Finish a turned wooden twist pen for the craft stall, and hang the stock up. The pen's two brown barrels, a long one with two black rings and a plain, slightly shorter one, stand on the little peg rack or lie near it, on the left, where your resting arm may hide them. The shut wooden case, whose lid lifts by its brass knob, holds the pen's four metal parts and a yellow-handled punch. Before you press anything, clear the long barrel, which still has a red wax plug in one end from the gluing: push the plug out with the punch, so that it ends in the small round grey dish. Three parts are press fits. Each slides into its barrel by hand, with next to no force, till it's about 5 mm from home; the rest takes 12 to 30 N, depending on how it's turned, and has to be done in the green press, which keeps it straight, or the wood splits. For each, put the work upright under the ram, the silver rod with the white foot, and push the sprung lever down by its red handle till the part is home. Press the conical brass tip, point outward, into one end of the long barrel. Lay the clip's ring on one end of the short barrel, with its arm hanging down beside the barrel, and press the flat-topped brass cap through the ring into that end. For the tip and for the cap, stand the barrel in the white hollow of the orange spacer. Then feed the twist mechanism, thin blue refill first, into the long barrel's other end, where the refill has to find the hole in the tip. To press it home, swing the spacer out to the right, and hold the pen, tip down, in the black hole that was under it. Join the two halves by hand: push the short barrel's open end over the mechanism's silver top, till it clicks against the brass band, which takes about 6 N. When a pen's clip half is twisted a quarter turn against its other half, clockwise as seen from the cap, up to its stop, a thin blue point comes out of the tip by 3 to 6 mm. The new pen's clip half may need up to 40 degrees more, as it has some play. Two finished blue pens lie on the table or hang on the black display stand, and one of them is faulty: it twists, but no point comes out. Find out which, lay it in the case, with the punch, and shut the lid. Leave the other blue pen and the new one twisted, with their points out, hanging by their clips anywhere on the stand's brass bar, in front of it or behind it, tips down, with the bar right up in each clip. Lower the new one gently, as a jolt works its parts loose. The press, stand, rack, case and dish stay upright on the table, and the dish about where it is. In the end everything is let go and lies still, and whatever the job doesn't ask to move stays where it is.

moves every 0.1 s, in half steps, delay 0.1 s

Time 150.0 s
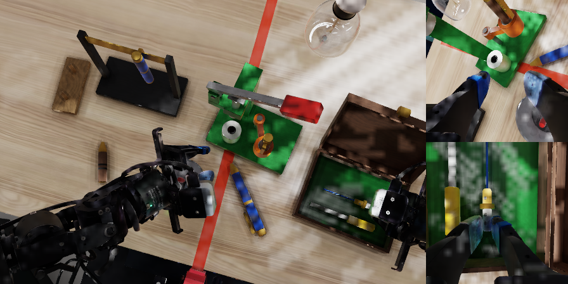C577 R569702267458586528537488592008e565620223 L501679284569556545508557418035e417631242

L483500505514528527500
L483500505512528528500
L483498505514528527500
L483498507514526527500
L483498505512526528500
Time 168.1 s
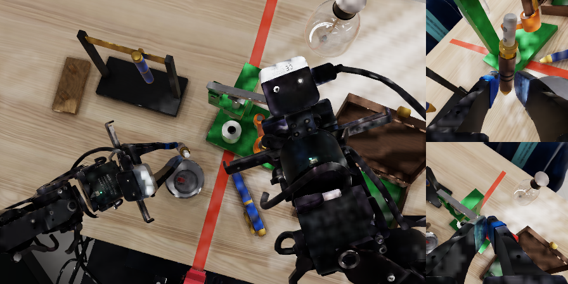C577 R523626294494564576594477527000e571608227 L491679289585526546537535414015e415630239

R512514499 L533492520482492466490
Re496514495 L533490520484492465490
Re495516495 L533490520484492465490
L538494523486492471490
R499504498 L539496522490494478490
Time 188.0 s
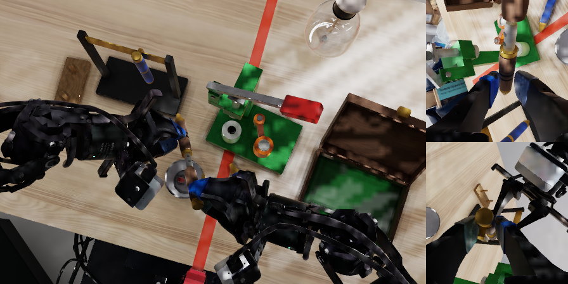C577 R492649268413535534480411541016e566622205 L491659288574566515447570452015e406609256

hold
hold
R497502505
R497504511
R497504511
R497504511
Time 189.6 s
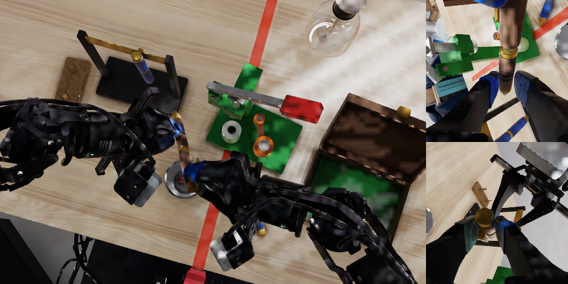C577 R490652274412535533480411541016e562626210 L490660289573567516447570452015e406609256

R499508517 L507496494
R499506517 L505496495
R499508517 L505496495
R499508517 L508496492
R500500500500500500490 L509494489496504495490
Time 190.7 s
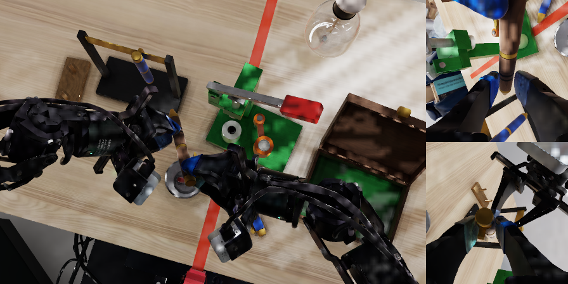C577 R490652277411532533483410541016e561628212 L489660291574565520450572452015e406609256

R497504503493512521490 L498504494504488478490
R496506501492512523490 L497508490504488476490
R499502502492516529490 L500502494505486467490
R500504500488518532490 L501506487505486465490
R499506498488518532490 L500508485507484465490
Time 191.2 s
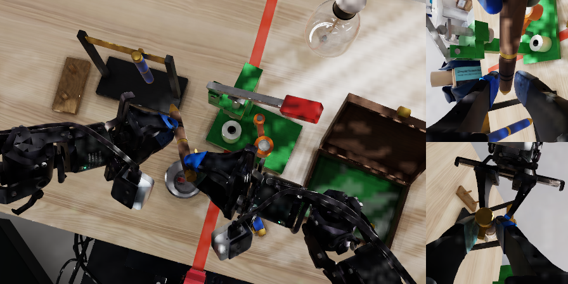C577 R490651278410512542510412546016e558630209 L489659291584542534477585452015e404611251

R499508498488518530490 L501510487507484465490
R500508500488518530490 L501512487505486467490
R500508500488518532490 L501512489505484467490
R502508499488518532490 L502510491507484467490
R502508499488518530490 L504512491507484467490
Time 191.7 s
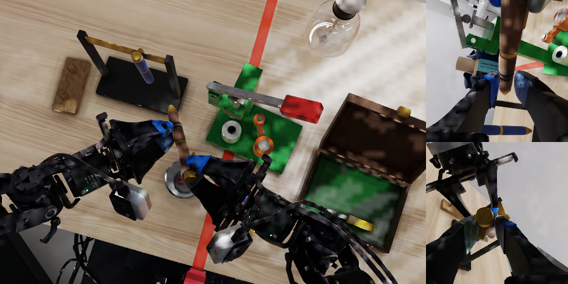C577 R490651278416493553538421549016e552634204 L489659291586514549510590457015e406617247

R502508501488518530490 L504510491507484467490e533560453
R502506501488518532490 L504510491507484467490e539562446
R502506501488518532490 L501512489507482467490
R502510501488518530490 L502514491507482467490
R502508501488518530490 L504512491507482467490
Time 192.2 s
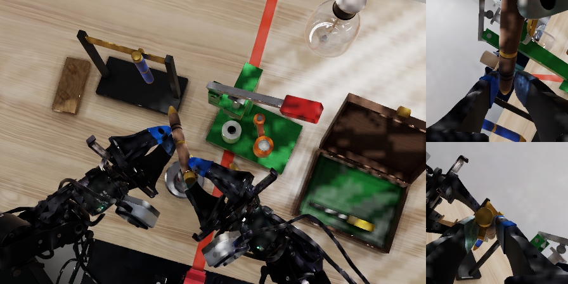C577 R490650278428475565564439547016e545637201 L489659291578484561543585468015e415630238

R504510501488518530490 L504514491501488481490
R504510501488520530490 L504514493496494495490
R502506501493512519490 L502510493e513506480
R501506502496506507490 L503508495e510506483
R502506501 L502508493
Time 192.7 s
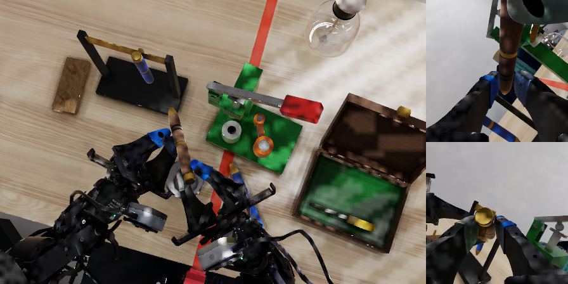C577 R491651278444464575581459541016e538639198 L489660291569472566556579474015e424637228

R502506501 L501508496
R503504503 L503506495
R503504503 L501504496
R502504501 L501504496
R502502501
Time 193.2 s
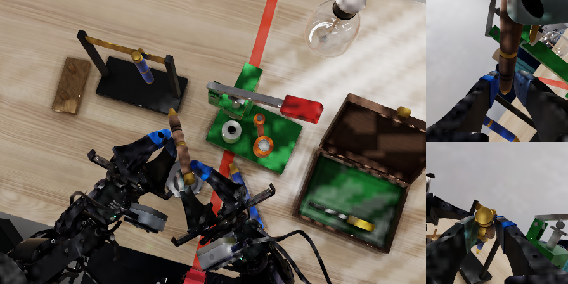C577 R490651278444465575581459541016e537639198 L489660291570473567555579474015e424637227

hold
hold
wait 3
L502498499500502500521
L502498499500502500521
L499500502500500500517
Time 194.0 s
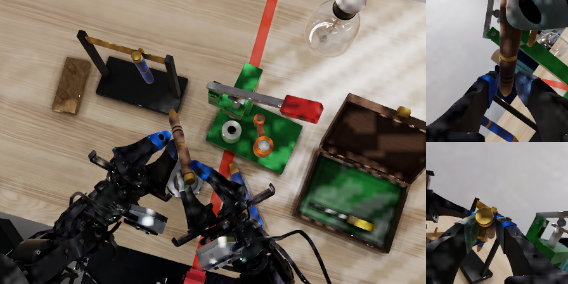C577 R491652278445467576581459542016e537639198 L490660289572473564554580474025e425637227

R495494495 L489506513496492501500
R495496495 L493502510
R497498497 L496502507
L497502503
L497500503
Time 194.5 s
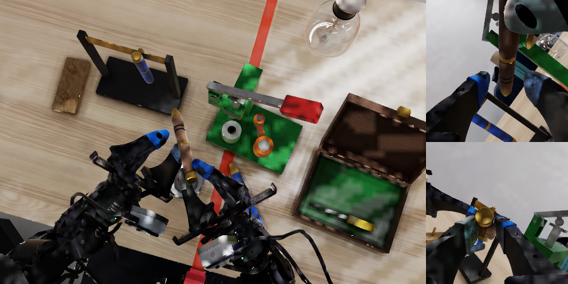C577 R491652278445466576582459541016e538639198 L490660289571473565554580473035e424637227

hold
R496500499504492486490 L499502502496506514500
R496500499508486471490 L498504501493514527500
R501498502511484464490 L495500497493518533500
R501496502511482466490 L495500497491518536500e458470499
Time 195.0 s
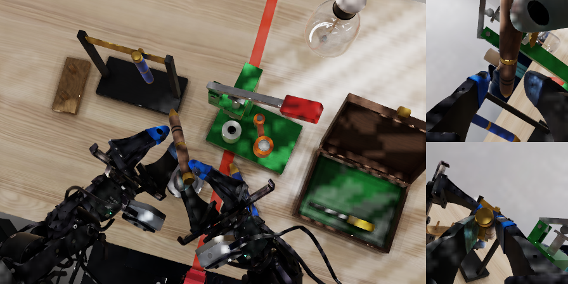C577 R490652278436471572573448544016e541639199 L489661291576484563544584468035e420635228

R498496501511482466490 L497498497491520536500e461470503
R500496500511482466490 L492496502493516533500
R499496498509482466490 L494496502495518535500
R502498499509482464490 L495494504495518535500
R502496499511482464490 L495492505495518535500
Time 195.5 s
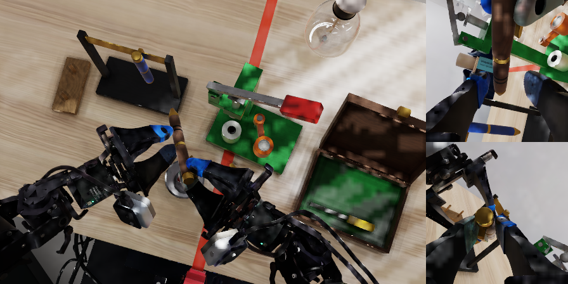C577 R489653277418490557543424549016e550635203 L489662289586518548508588454035e410626232

R502496501511484466490 L498492507495520535500
R500496500511484466490 L498490507495520535500
R500496500511482466490 L498490509495518533500
R500496500511482466490 L498490509497518532500
R503496503511484466490 L498490509497518532500
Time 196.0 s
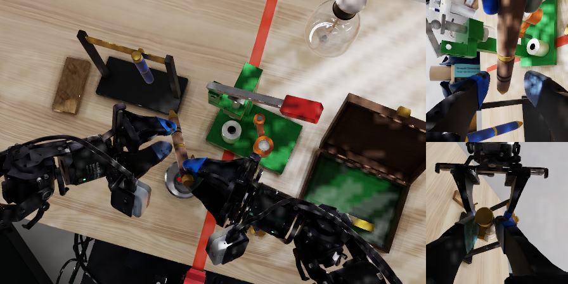C577 R489654277411511544513413547016e556631207 L488662290584544533477583449035e406621239

R502496501511484466490 L500490508495518533500
R501494502511482466490 L500490508495518533500
R501494502511482466490 L501488510497518532500
R501494504511484466490 L503488512497518532500
R501494504509490479490 L507486510500510516500e508474550
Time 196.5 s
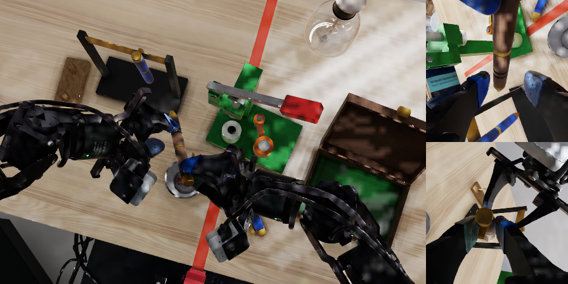C577 R489655276413538531476411539016e561627213 L488663289569571513443564448035e408619249

R501494504505496495490 L502486516506504507500
L497494511
hold
hold
hold
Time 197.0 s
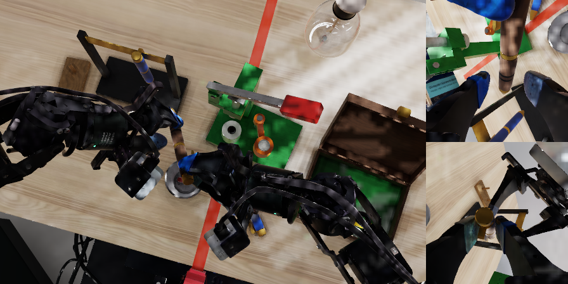C577 R489654277413539530473411537016e562626215 L488661290567573514441564451035e409617254

L502504501
L507508502502502499500
L511508501
L508504500e502492514
L506500500e499488513
L499498504502500501465
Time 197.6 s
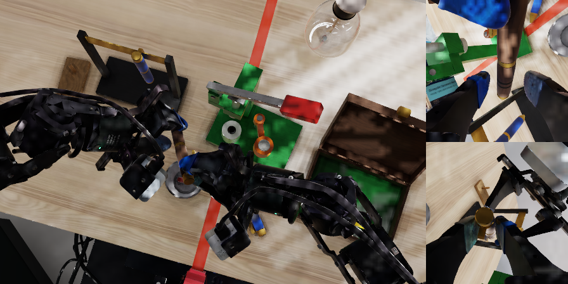C577 R489654277413539530473411537016e562626215 L490663290567573513440564451035e409616255

L498498507502500501465
L500498500500500500478
L500500500500500500485
L500500500500500500485
L500500500500500500485
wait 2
R497500505497508513490 L500500500503494487490
R496502509493514527490 L501498502507488473490
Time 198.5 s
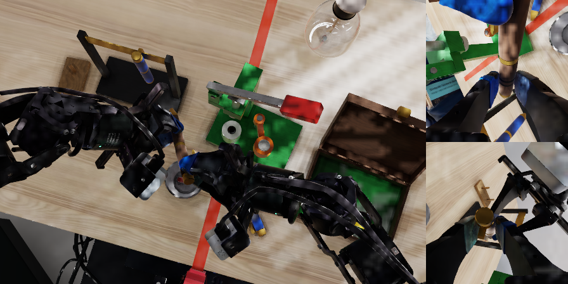C577 R489653278413537532476410537016e561627214 L490662292569570516443567452016e409615254

R497506505489516534490 L496504495506484469490
R497506503488518532490 L497506490504484470490
R498506501493512519490 L499506490499492482490
R500506500498504507490 L499506490496498495490
L501498496
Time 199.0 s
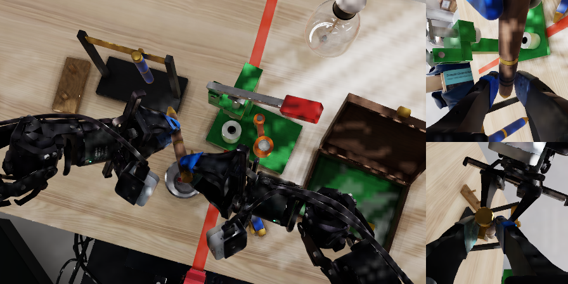C577 R488654278410521538498410544016e559629211 L489663292578556526461578451016e406615250

R501500504 L503498497
R501500504 L503496497
R501500504 L503496497
R501500504 L503498497
L503498497
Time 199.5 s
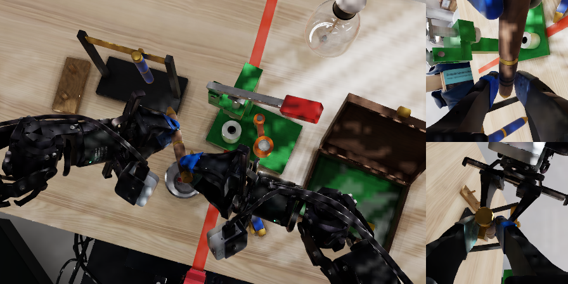C577 R488654278410520538499410544016e558630211 L489663292578556527461578451016e406615250

L503500497
L501500496
L501500496
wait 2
R502500501498502499520
R502502501498502499520
R500500500500500500516
R495498491 L494502510
R496500493 L496502509
R496500495 L498502507
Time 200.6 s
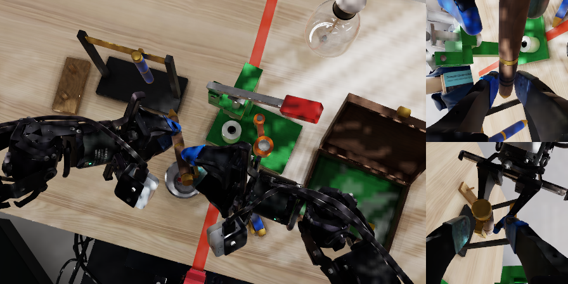C577 R489654279411520540499410544034e559630211 L490662291579555525461578450016e406615250

R497500497 L497502505
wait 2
R514496492
R531492485
R543492482
R545492483
R529494492 L492500508495488489490
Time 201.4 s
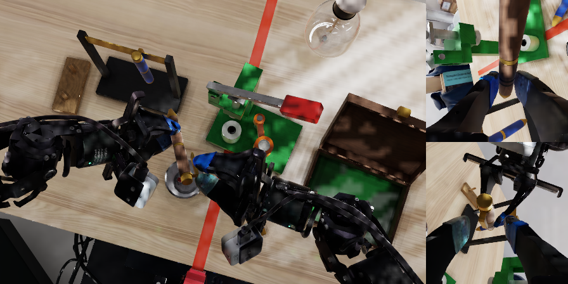C577 R494652276410520539499410544034e561627208 L489662291579556525461578450016e406615249

R514498498 L483502515488476480490
L473510516484470480490
L469512517482470480490
L469510517482470480490
L471510516484470480490
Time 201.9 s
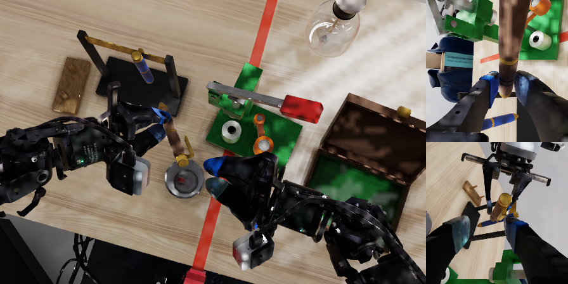C577 R496652275410521539499410544034e562626207 L486662295581545538487576437016e405615247

R496518514492510508500 L473508516483472478490
R489538528480520516500 L473510516483472478490
R484554533472524520500 L475508515483470478490
R482556532473524522500 L475508515483470478490
R481558530473524522500 L477506515483472478490
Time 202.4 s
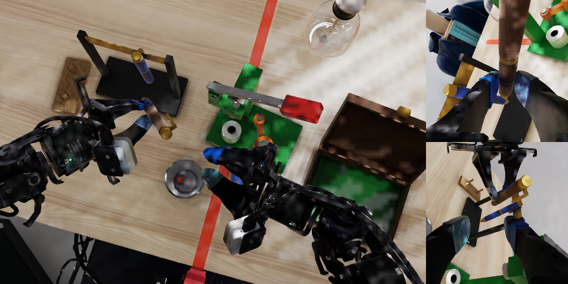C577 R495658280414516548515417554034e558630208 L480663301577535553520566427016e404617243

R480556531473526522500 L475506515483472478490
R481556530473526522500 L477506515485470477490
R482554532473524522500 L477506515485470477490
R489536520483514513500 L477506515483472476490
R494514508495506504500 L476506517485472475490
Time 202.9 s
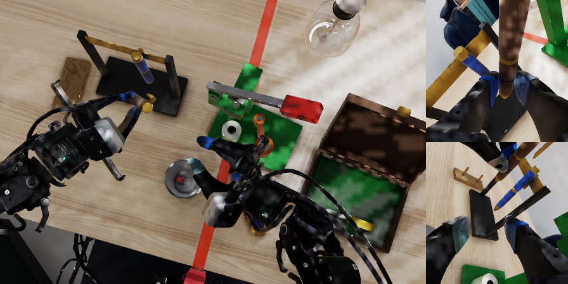C577 R491671288423513562541436565034e547637211 L473664306567529569553546429016e405620239

L476504517485470477490
L478506517485470477490
L476506517485470477490
L478504517485472475490
L476504517485472477490
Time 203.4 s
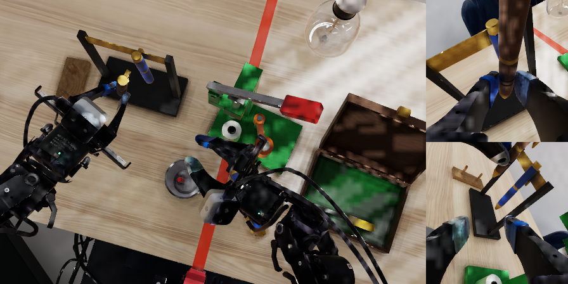C577 R491671288423513563542436564034e546638211 L467665311553526581578523441016e408624235

L476504517485470477490e516520477
L476504519485470477490e519524478
L479506520485470475490
L491504526489480484490
L501502527496492493490
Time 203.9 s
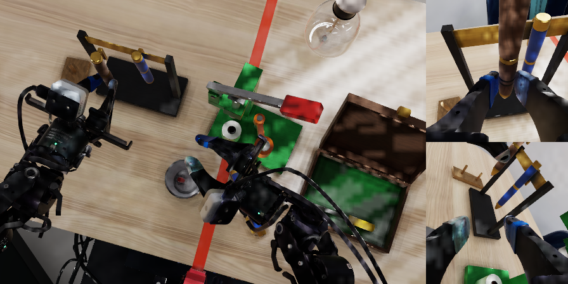C577 R491671288423513563542436564034e546638211 L462667315539529587591503459016e411628232

L506496528501496496490
L503494518
L506496513
L506498513
L508498514
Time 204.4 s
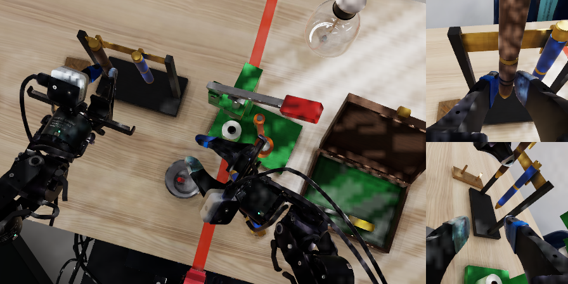C577 R491671288423513563542436564034e546638211 L462667320535530589593500463016e414630234

L510498514
L510500514
L507498509
L505498503
L504498499
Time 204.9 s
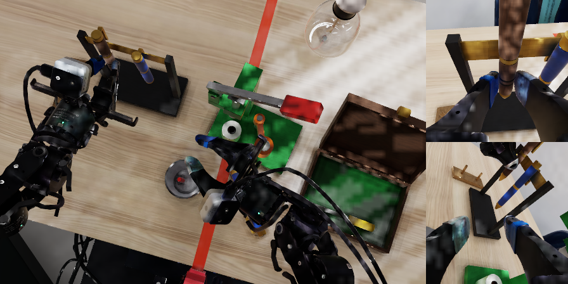C577 R491671288423513563542436564034e546638211 L462668323535530589593500464016e415631236

L504498499
hold
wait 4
L504502505500494500490
L505504511499486502490
L507504510496486501490
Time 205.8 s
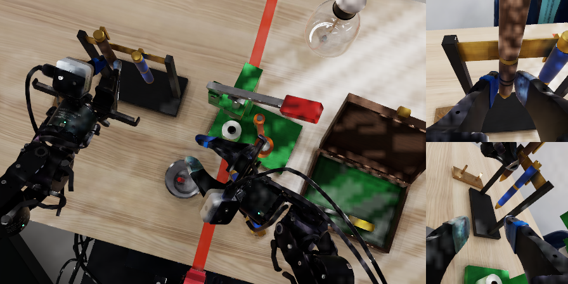C577 R491671288423513563542436564034e546638211 L463668323533530589594500465016e416631236

L507500504498494499490
hold
L500504500
L500510500
L501512502
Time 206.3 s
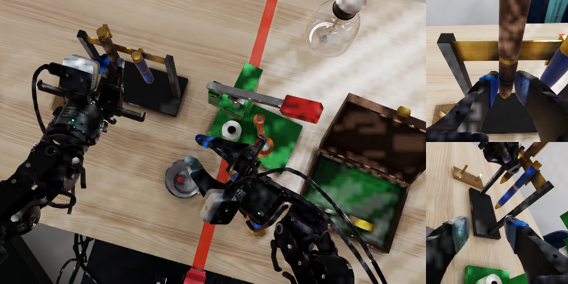C577 R491671288423513563542436564034e546638211 L464669324529531590595500469016e418633237

L501514502
L501514502502500499490
L501512502
L501514502502500499490
L501512504504500499490
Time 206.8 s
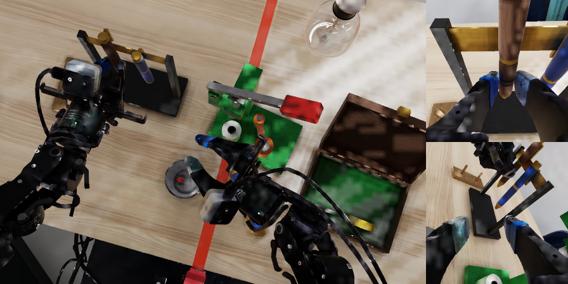C577 R491671288423513563542436564034e546638211 L464672325530529591595501469016e420634237

L501514502
L501514502501498498490
L501514502503498497490
L501512502
L501514502502500499490
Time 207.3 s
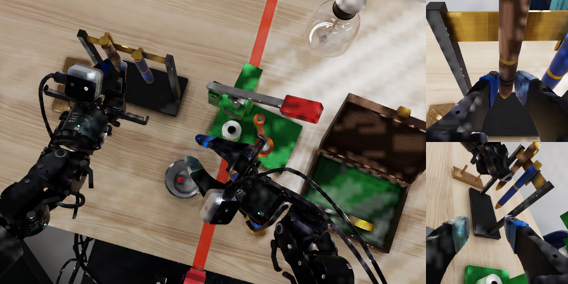C577 R491671288423513563542436564034e546638211 L464675325529526592595500470016e422635237

L499512504
L499512502
L499510502
L499512502
L498514501
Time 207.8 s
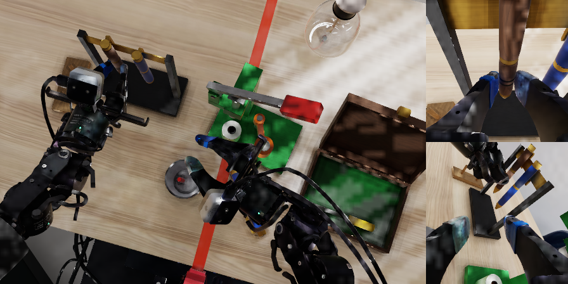C577 R491671288423513563542436564034e546638211 L463677325530525592595500469016e424636238

L498516501
L498508501
hold
hold
hold
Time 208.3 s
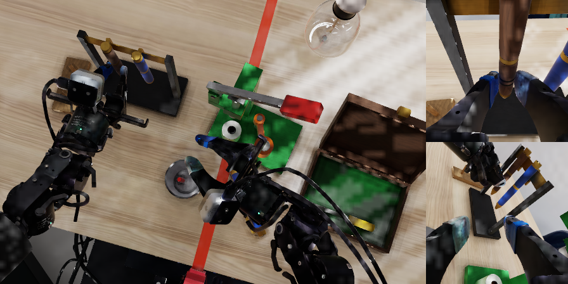C577 R491671288423513563542436564034e546638211 L463679326529525592595501469016e425637238

L500502500500500500514
hold
hold
L501504498500500500492
L499504498500500500490
L499502498500500500493
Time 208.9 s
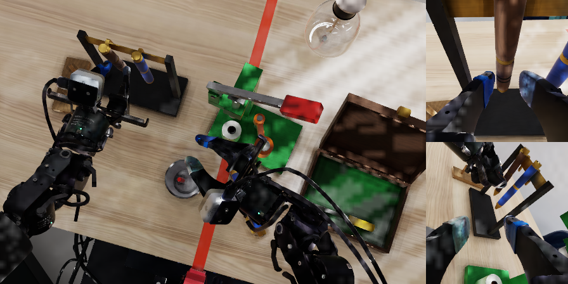C577 R491671288423513563542436564034e546638211 L463679326530525592595500469022e425637238

hold
hold
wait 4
L500500500500500500509
L500500500500500500509
L500500500500500500506
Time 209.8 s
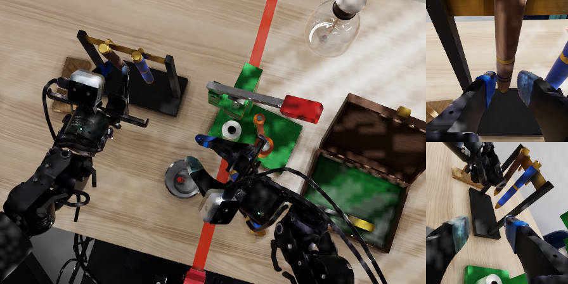C577 R491671288423513563542436564034e546638211 L463679326530525592595500469026e425637238

hold
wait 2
L492500479
L484500457
L479504441
L476506438
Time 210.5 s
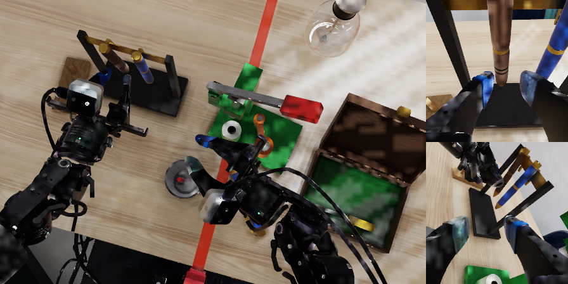C577 R491671288423513563542436564034e546638211 L463679321531524592595500468027e423636235

L505502457506506498500
L525502476510512497500
L531502491507512496500
L529500498505510496500
L525498501506508498500
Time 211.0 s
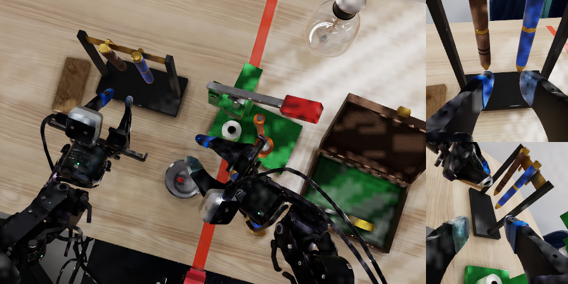C577 R491671288423513563542436564034e546638211 L466679313537518591592501462027e422636231

L521498502506508498500
L519498503503506497500
L517498501503504497500
L519498501505506496500
L513500501
